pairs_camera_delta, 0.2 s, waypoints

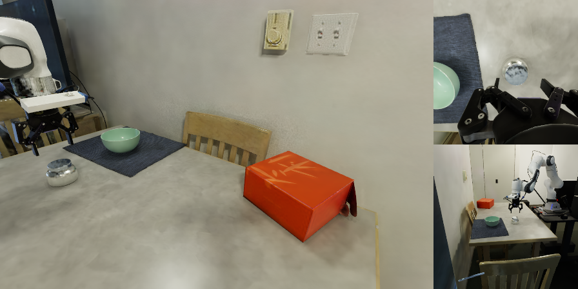R -496 16 653, -3 91 41, -55 33 -77, 87. Camera 414, 3 -91 -41

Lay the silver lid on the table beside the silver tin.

position x=-1 y=+18 z=+10 rotation rx=+0.0 ry=-0.1 rz=+0.0 grip=+1
